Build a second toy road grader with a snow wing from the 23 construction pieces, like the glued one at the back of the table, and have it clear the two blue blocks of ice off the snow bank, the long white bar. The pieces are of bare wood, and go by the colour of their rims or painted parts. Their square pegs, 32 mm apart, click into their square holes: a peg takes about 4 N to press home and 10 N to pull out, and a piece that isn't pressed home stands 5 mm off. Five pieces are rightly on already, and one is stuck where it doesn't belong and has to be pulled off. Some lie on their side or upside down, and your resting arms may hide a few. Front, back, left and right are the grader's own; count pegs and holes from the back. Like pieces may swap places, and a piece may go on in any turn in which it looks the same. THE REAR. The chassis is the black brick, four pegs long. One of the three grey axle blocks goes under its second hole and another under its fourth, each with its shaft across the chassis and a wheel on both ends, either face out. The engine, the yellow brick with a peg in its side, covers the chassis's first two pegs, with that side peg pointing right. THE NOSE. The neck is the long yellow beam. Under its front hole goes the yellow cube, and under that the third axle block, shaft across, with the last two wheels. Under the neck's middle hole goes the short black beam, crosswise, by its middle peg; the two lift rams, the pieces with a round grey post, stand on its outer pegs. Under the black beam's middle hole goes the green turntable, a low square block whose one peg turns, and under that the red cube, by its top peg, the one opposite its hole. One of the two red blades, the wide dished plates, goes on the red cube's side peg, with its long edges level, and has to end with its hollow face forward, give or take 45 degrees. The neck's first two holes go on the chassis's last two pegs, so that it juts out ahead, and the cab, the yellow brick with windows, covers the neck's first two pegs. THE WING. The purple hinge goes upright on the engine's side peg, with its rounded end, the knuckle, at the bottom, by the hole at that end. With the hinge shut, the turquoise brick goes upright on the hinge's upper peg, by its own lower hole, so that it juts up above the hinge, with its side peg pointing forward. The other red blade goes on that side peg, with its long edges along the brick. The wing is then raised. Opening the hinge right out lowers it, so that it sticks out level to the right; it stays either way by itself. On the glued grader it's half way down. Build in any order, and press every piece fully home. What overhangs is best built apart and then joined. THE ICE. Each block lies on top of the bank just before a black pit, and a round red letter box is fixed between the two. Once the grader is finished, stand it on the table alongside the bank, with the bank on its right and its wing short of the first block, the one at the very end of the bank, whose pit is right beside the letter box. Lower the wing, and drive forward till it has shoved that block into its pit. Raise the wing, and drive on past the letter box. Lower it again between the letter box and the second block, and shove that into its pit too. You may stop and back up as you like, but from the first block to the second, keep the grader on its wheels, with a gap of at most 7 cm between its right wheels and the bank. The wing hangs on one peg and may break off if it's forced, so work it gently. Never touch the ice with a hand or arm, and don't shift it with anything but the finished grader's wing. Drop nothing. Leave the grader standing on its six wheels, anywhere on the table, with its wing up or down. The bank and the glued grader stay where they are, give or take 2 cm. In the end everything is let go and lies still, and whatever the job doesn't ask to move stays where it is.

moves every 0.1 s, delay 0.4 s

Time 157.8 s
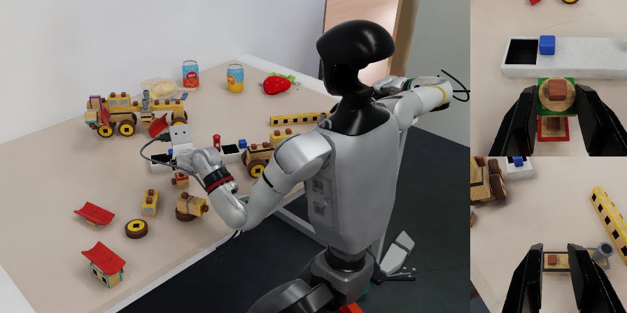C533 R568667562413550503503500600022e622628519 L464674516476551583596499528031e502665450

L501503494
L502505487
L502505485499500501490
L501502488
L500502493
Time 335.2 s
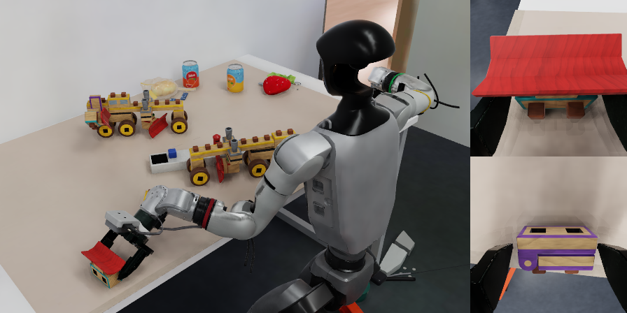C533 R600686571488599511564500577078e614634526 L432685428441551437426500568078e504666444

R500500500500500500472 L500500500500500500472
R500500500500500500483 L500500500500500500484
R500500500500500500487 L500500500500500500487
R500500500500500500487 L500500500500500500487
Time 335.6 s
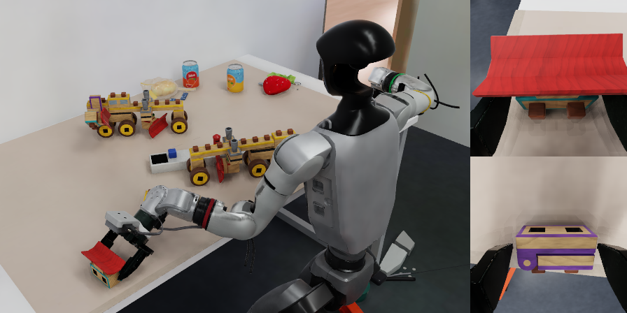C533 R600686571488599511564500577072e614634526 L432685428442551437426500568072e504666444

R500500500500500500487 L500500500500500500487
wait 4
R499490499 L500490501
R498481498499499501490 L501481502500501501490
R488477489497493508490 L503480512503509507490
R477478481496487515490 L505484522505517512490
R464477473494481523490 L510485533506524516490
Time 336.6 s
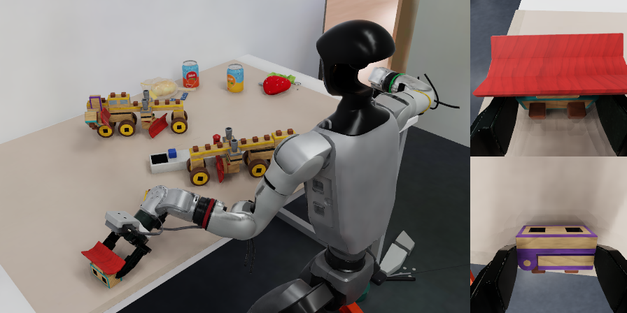C533 R600686571488599511564499577063e615633526 L432685427442551436426500568063e504667444

R454471473495478528490 L512482542507528518490
R451467472495477531490 L516480547508530520490
R452466470495477531490 L518478549509530520490
R454467468495477532490 L522477549510530519490
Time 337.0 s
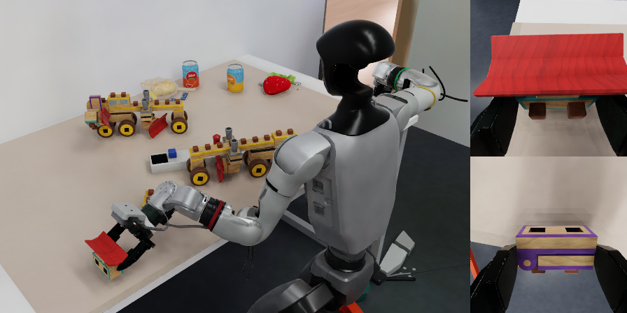C533 R598680566480598505558508581063e617630524 L434680430431546444435494575063e508669441

R456468467494478531490 L525477549510530518490
R458468466494479531490e503504497 L528478548509529517490
R460468466494479530490e501502499 L530477548509529517490
R460467465493479531490 L533477546509528517490
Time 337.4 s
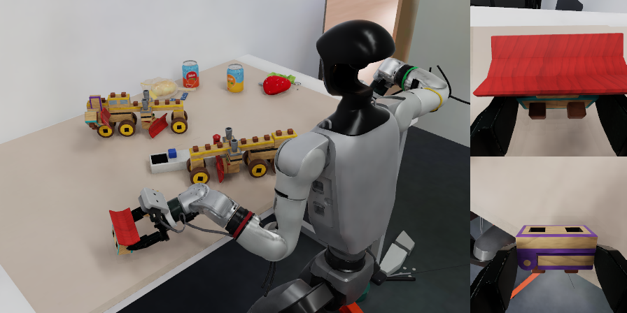C533 R583671556449585489529530591063e621629521 L440675445409532476468478592063e521673434

R459467465493480532490 L535478545509528517490
R462470463492480531490 L537478543509528516490
R464471462492480530490 L539478542509528516490e511493487
R464470463491481529490e487517508 L541479541509528515490
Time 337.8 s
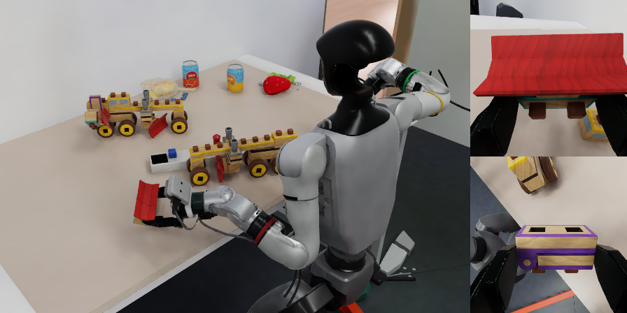C533 R569661545428562469494540592063e621632520 L450669461402515513507466594063e531672428

R464470463491481529490e483519509 L542481539510528514490
R465471463490482530490 L542484536510527513490
R465471463490482530490 L543484534510527513490
R466471463490483529490 L544485531510528513490
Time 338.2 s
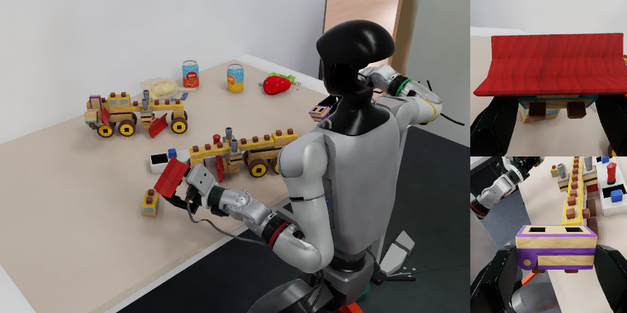C533 R555651533420530448459537583063e618639522 L463662477412495547545462581063e537671424

R466471464490483529490 L545485529510528513490
R469473466490485527490 L545485526511528513490
R471474469491486525490 L544486524512529512490
R475480475492489520490 L543487520512529511490e481503507
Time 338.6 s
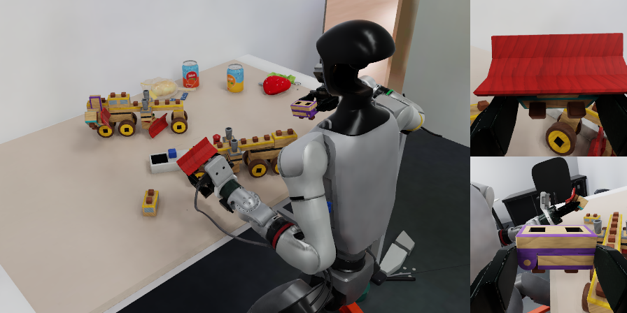C533 R541640521428496431432524569063e609648525 L478656490436475572576465555063e537670422

R478483478493491517490 L542488516513529510490
R484488483495493512490 L541489511514529510490
R488491486497494510490 L538490508515529510490
R494495491499496505490 L534491503514527509490
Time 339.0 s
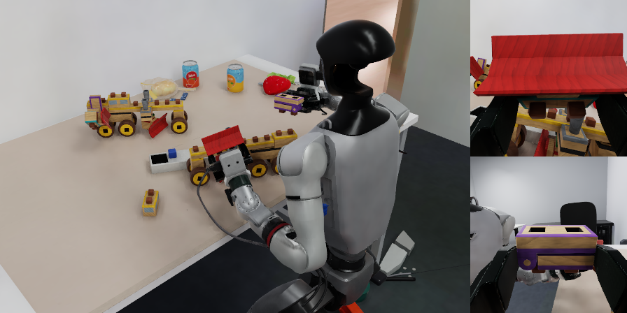C533 R530630510448466422416505554063e594658525 L494650501472457586595476520063e533671424

R498497494499497503490e497497503 L530492500514525508490
R500497496500497501490 L523494497512521506490
R501495496499497502490 L517495496511517504490
R501495496498497502490 L510492498507510501490
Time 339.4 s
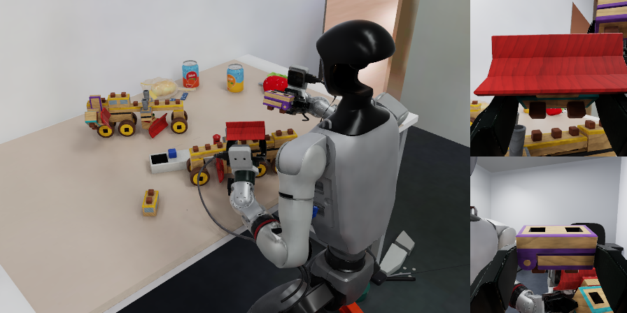C533 R524627505458455421413496549063e584661524 L509646506512442581598492480063e525672429

R501496496499498502490 L505486500504504499490
R501497497 L502488501502501498490
R501498497 L500492500
R501498498 L499497500
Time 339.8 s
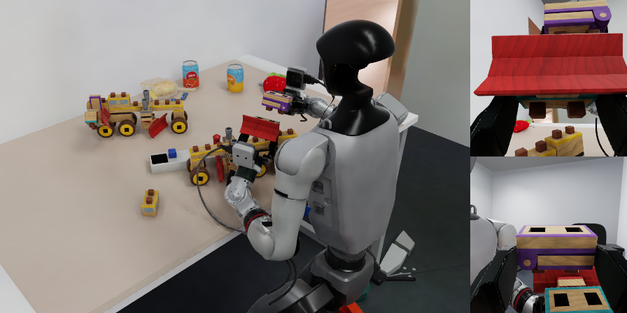C533 R524627505459456420412496548063e584660525 L518644505537435566589506455063e520673434

L499497500
L499497500
L499497500
L499498500
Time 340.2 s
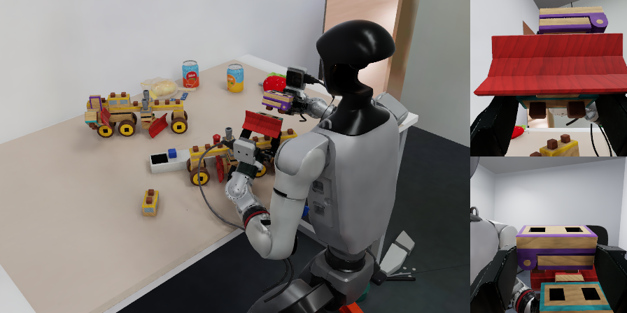C533 R524626504460455420412495547063e584660525 L520641505539434564588506453063e519673435

hold
hold
hold
L493496498
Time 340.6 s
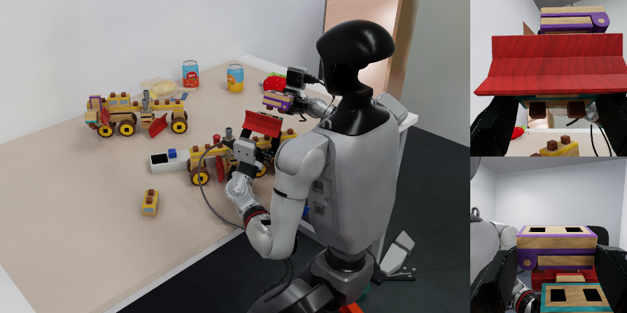C533 R524626504461454420412495547063e584660525 L520641505539433564588506453063e519673435

L488492496
L487491496
L489492496
L494494498
L497495500
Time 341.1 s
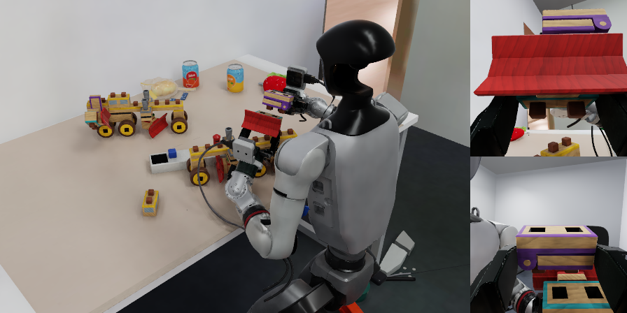C533 R524626504461454420412495547063e584660525 L519640505538433564588506453063e519673435

L499496501
L499497501
L500498500
hold
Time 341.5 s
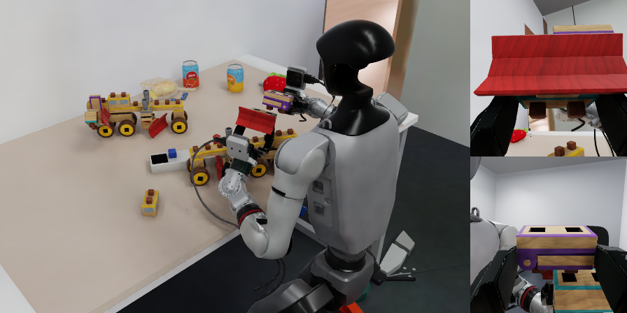C533 R524626504461454420412495547063e584660525 L516637504538433563588506453063e517672434

hold
hold
hold
hold
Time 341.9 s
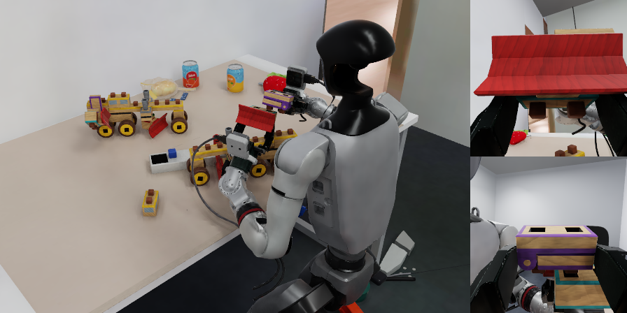C533 R524626504461454420412495547063e584660525 L516636504538432563588506453063e516672434

hold
hold
L500500500
L500499500
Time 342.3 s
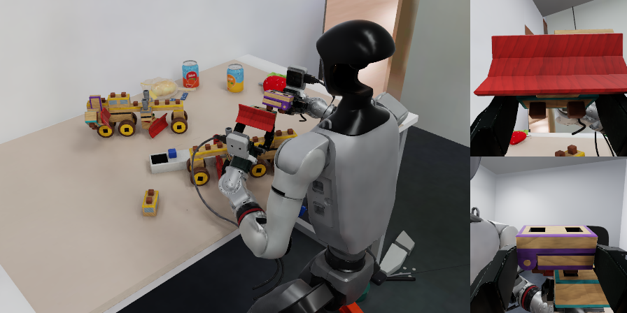C533 R524626504461454420412495547063e584660525 L516636504538433563588506453063e516672434

L500498501
L500498501
L500498501
L501498500
L501497500
L501497501
L501497501
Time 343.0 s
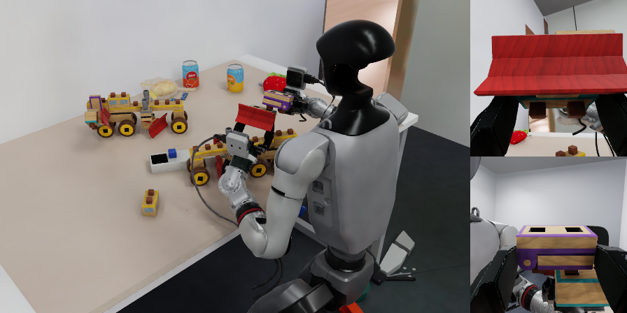C533 R524626504461454420412495547063e584660525 L515636504538433564588505453063e516671434

L501496501
L500496500
L500497500
L500498500
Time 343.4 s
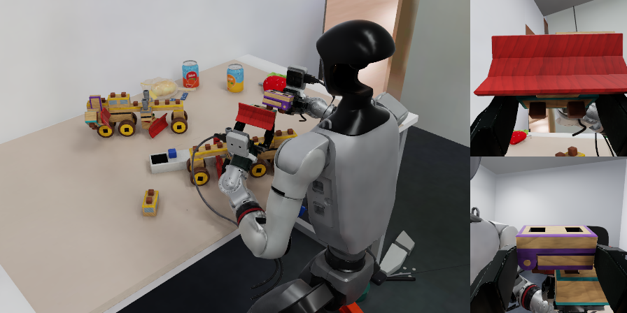C533 R524626504461454420412494547063e584660525 L516635505538433564588505453063e516671434

L500498500
L500498500
hold
hold
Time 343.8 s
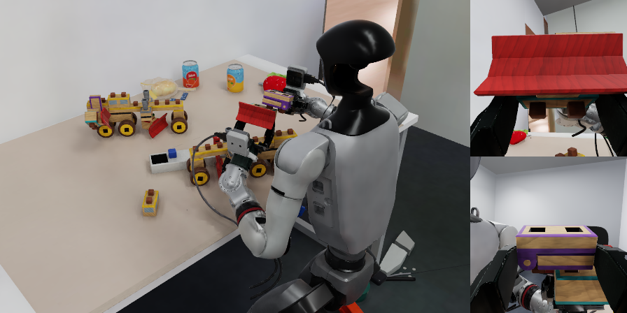C533 R524626504461454420412494547063e584660525 L516635505538433564588505453063e516671434

hold
R499503500500500498490 L500495499503500500490
R498507499500500497490 L500491499504500500490
R497509499501500496490 L501488499505500500490
R496511499501500495490 L500486498505500499490
R496512499501500494490 L500487497503500501490
R495513499501500493490 L500488496502500502490
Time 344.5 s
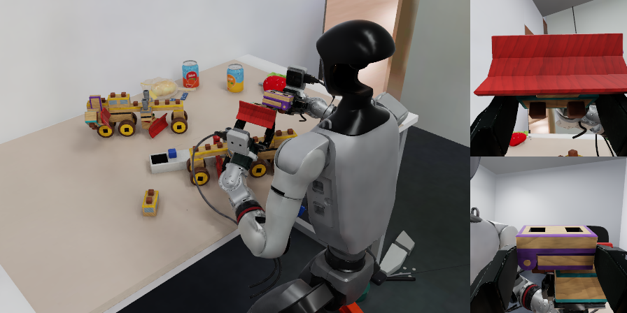C533 R524626504461454420412495547063e584660525 L516634505538432563588506453063e515671434

R496512499501500493490 L500489496505500502490
R496513499501500493490 L500490497509501500490
R496513499501500493490 L500491497509501498490
R496513499500500493490 L501491496507499495490
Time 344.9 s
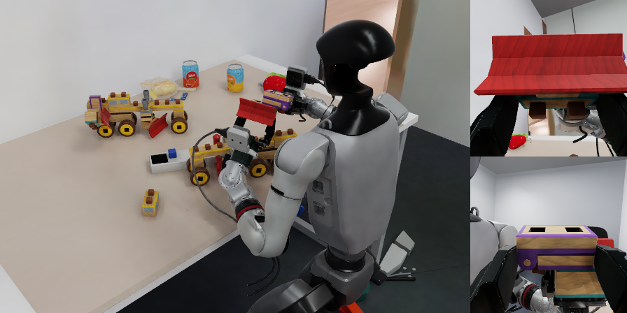C533 R524626504461454420412494547063e584660525 L516633505539433563588507453063e515671435

R496513499500499493490 L501491496503499496490
R496513499500499493490e505497503 L501491496500499498490
R496512499501500493490e505496503 L501490496502500501490
R496513499501500493490 L501490497505501502490
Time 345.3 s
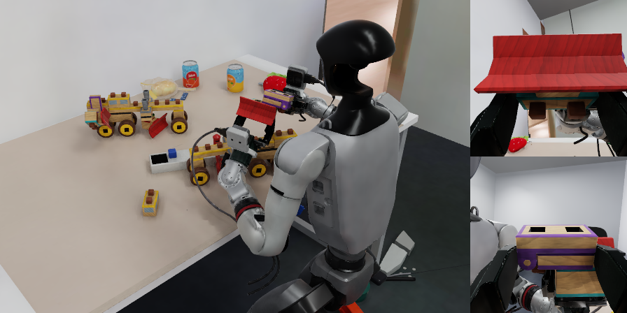C533 R524626504461454420412493547063e584660525 L516632505539431561588508453063e515672436

R498506499500500496490 L500495499504501501490
R500500500499500499490 L500501500501500500490
R501498501499500501490 L500503501499500500490
R502495501498499502490 L500505502498500500490
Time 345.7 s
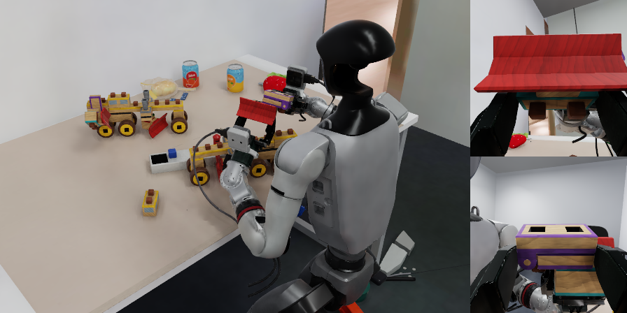C533 R524626504461455420412494547063e584659526 L516632505537432563588505453063e515671434

R502496501 L500505502
R501497501 L500505502
R501497501 L500504502
R501497501 L500504502
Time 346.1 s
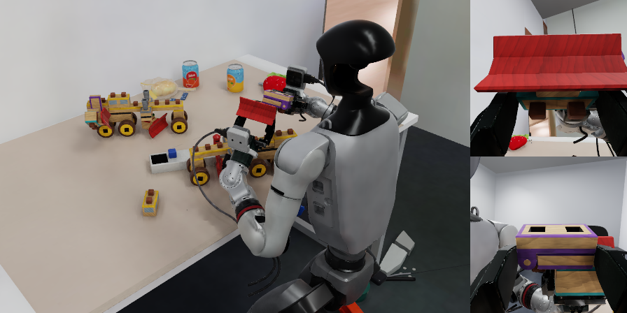C533 R524626504461455420412494547063e584659526 L516632505538432562588507454063e515671435

R501497501 L500504502
R501497501 L500504502
R501497501 L500504502
R501497501 L500503501
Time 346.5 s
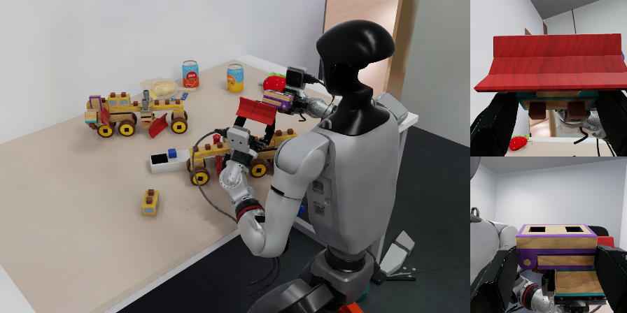C533 R524626504461454420412494546063e584659526 L516632505538431562588507454063e515671435

R501497501 L500503501
R501497501 L500503501
R501497501 L500502501
R501497501 L500502500
R501497500
R501497500 L500502500
R501498500 L500502500
R501498500 L500502500
R501498500 L500502500
R500498500 L500502500
L500502500
L500502500
R496511498501500493490 L501495497
R496511498501500494490 L501495497
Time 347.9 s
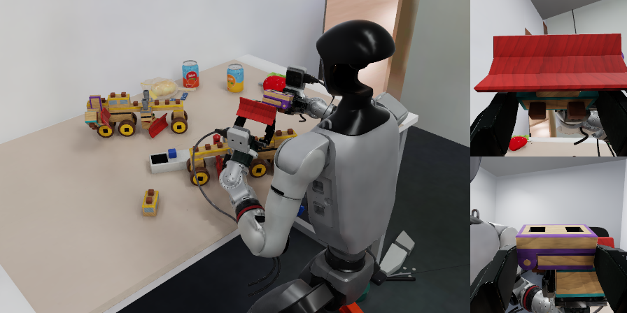C533 R524625504461453421412495546063e584659526 L516632505538431562588506454063e515671435

R497508499501500496490 L501496498
R498505500 L500497499
R499503500
hold
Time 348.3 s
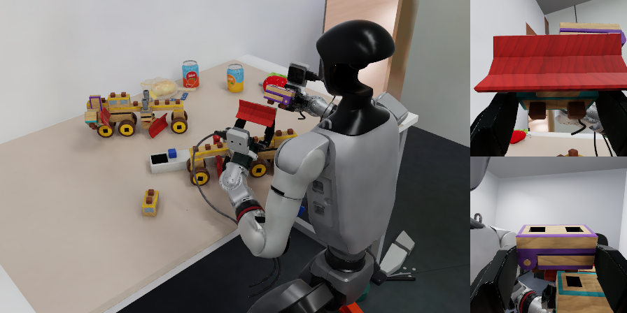C533 R525623504463452421412491547063e584659526 L516634506537433564588504453063e515671435

hold
R497507500500500496490 L500495497504501499490
R496513499501500493490 L499492495508501498490
R494516498502500492490 L500488495509501498490
R494517498502501491490 L500483495509500499490
R493518498502501491490 L500481494507500501490
R493519498502500490490 L500480494507500502490
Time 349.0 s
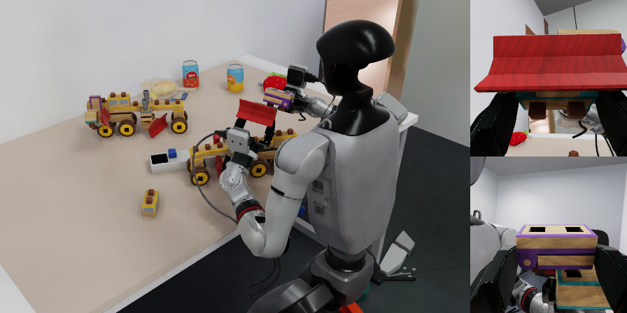C533 R525624504462453420412493546063e584659526 L516634506538433564588505453063e515671435

R493520497502500489490 L501480493510501501490
R494519497502500490490 L502481494513501500490
R494520496502499489490 L502483494512501497490
R494520497502499489490 L502483494511500495490
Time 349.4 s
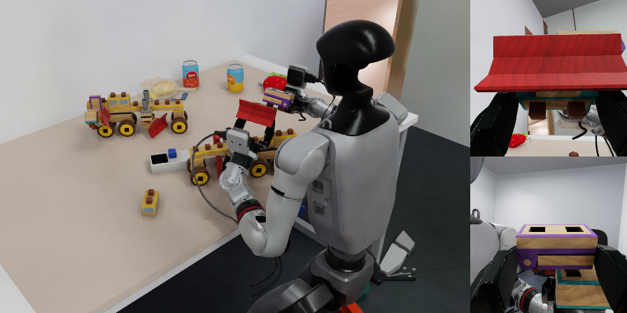C533 R525625504462453420412492547063e584659526 L516634506538432563588506453063e516672436

R494520496502499489490 L502484494507500496490
R494520496502499489490 L502484493504499498490
R494520496501499489490 L502484494505500500490
R494520496501499489490 L502484495508501501490
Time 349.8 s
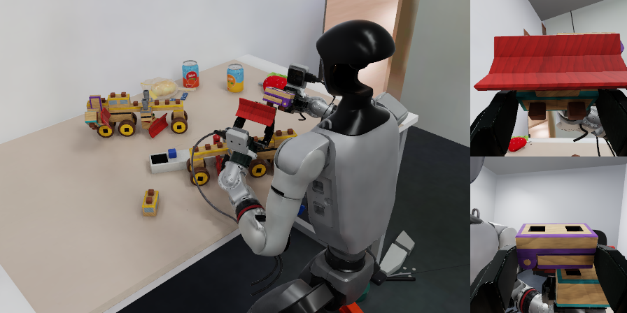C533 R525624504462453420412491547063e584659526 L516633506538430561588507453063e516672436

R497512498500499493490e504497502 L502491497506501502490
R499504499500499497490e503497502 L502497499502501501490
R500501499499499498490 L501499500
R501498500498499500490 L501500501500501500490
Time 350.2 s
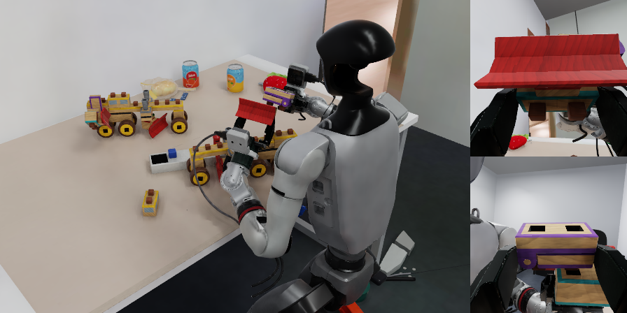C533 R525624504462453420412491547063e584659526 L515633505536431563589504454063e516672435

hold
hold
hold
hold
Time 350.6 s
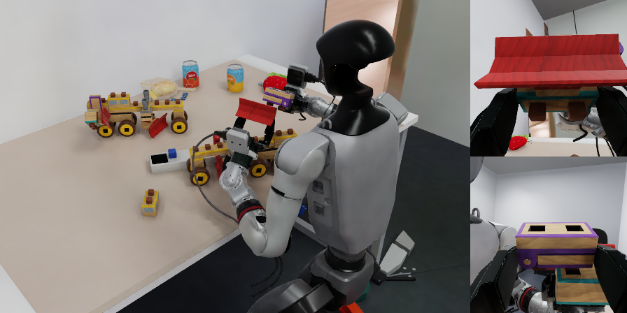C533 R525625504461454420412492547063e585658527 L516633505537431562588506454063e516672436

hold
hold
hold
R498507498501500497490 L499495496502500500490
R496513497502500494490 L499491493504499500490
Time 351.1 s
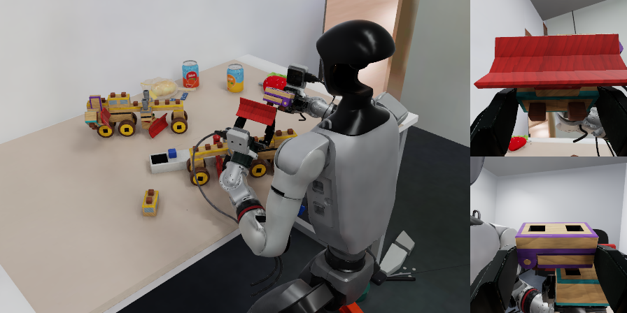C533 R525625504462453421412493547063e585658527 L516633505537431562588506453063e516672436

R494516497503500492490 L500486493506499500490
R493518497503500491490 L500481494507499500490
R493520497503500490490 L500481494507499502490
R492523497503500489490 L500480494506499503490
R492523496503500488490 L501482494509500502490
R493523496503500488490 L501482495512501501490
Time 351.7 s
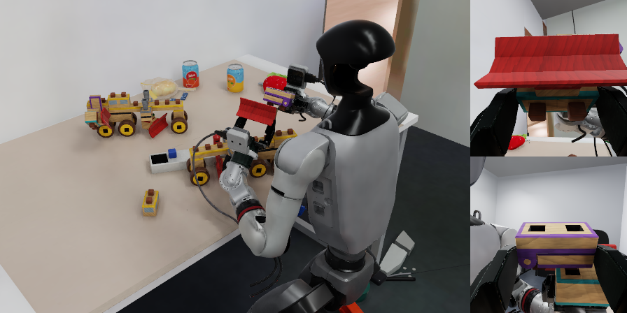C533 R525624504462453421412493547063e585658527 L516633505538431562588505452063e515672435

R493523496503499488490 L501484494512500498490
R493523496502499488490 L501484493511499496490
R493523496502499488490 L501485493507498496490
R494519497502499490490 L502489495502498499490
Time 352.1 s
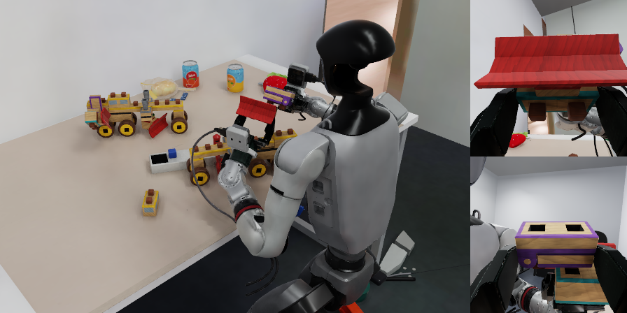C533 R525624504462453421412491547063e585658527 L516632505539433563588506452063e515671435

R495515497502500492490 L503491497502499502490
R495515497502500492490 L503491497504501504490
R498506499501500497490 L502499500502501503490
R501498501500500501490 L501506502499500502490
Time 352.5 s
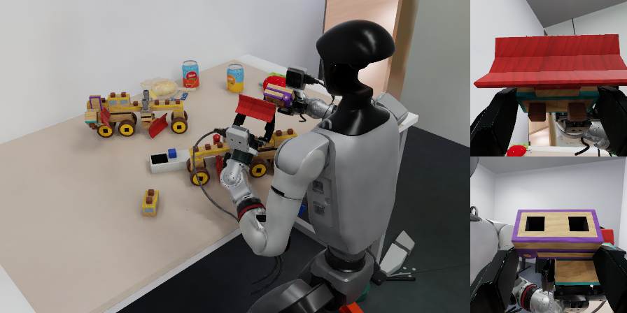C533 R524626504460455420412495547063e585658527 L515630504535428559589505454063e516672436

R502495501499499502490 L501508502497500501490
R503492501499499503490 L501509503496500501490
R502493502499500503490e501496503 L501508503497500501490
R502494502499500503490 L501507503497500501490
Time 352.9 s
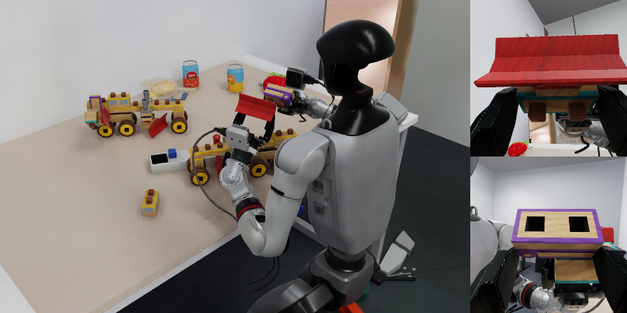C533 R524626504460455420412495547063e585658527 L515630504536429560589506454063e515672435

R502494501500501504490 L500506502
R501494502500501503490 L499505501
R501495502500501503490 L499505501
R501495501 L499505501
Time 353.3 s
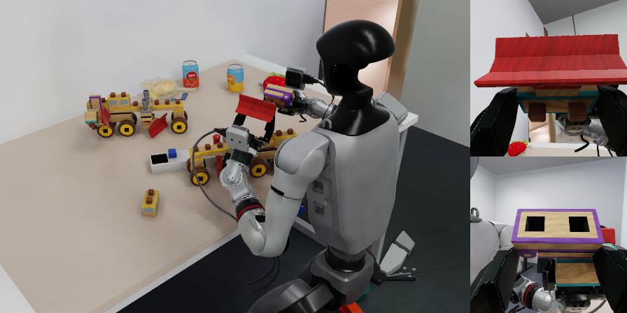C533 R524626504460455420411496546063e585658527 L516631504536429560588506453063e515672435

R501496501 L499505501
R501497501 L500503501
hold
hold
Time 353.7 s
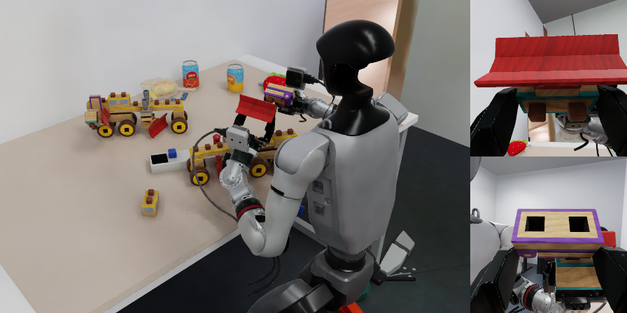C533 R524626504461454420411495546063e585658527 L516631505537429561588506453063e515672435

hold
hold
R501496502507500496490
R502493504513500492490
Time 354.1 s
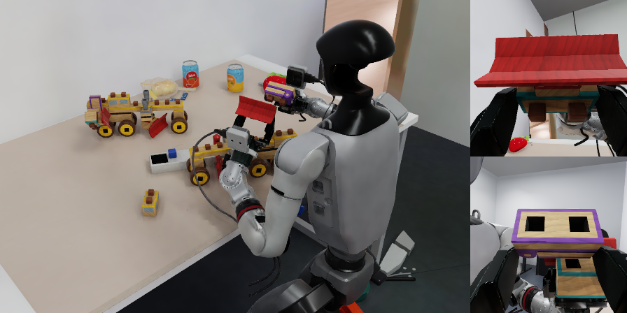C533 R525625504461453421412494546063e585657528 L515632505537430562589506454063e515672435

R502495504518501489490
R501499504519501488490
R500502503519501488490
R499505502519501488490
R498507502515502489490
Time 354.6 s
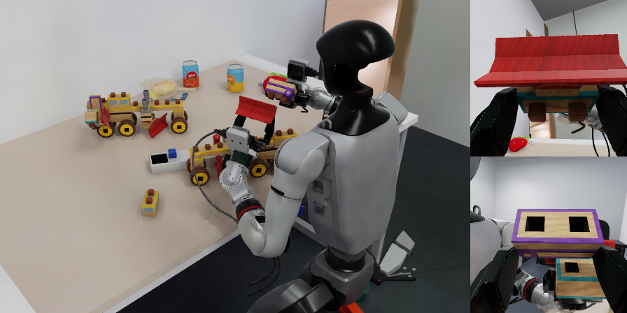C533 R525623505459465416411493546063e586652531 L515632505537431562589506454063e515672435

R498508502513502491490
R498507502509501493490
R499506502507501494490
R498505502504501496490
